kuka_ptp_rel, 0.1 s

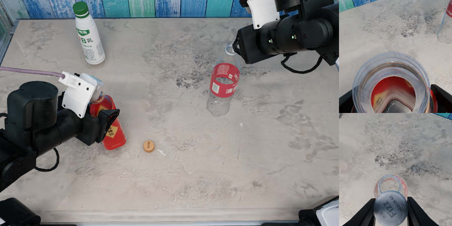R joints 23 76 78 -48 0 -1, 336 -156 278, 63 28 -72, 41 -91 0, 29. L joints -32 44 26 -11 1 2, 249 147 178, 74 -48 -48, -55 -84 0, 66. Camera -114 0 700, 55 0 -83, 0 -100 0

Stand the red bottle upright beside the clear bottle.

R: PTP_REL {A1 0.09, A2 0.47, A3 0.09, A4 0.51, A5 0.29, A6 0.23}
R: GRIP(16.6)
L: PTP_REL {A1 -0.96, A2 2.47, A3 2.37, A4 0.62, A5 -0.73, A6 -0.43}
L: GRIP(47.4)
